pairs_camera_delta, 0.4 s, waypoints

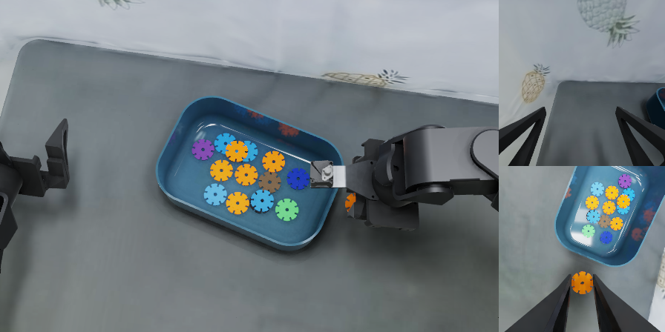R 133 45 963, -35 28 89, 1 -95 30, 30. L -289 -55 991, 16 -75 65, 99 13 -8, 99. Camera 1030, 0 -33 -94

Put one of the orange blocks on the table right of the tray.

R: position x=+10 y=+26 z=+48 rotation rx=-2.0 ry=+1.3 rz=+1.9 grip=-5 | L: position x=+0 y=+0 z=+0 rotation rx=+0.1 ry=+0.0 rz=+0.0
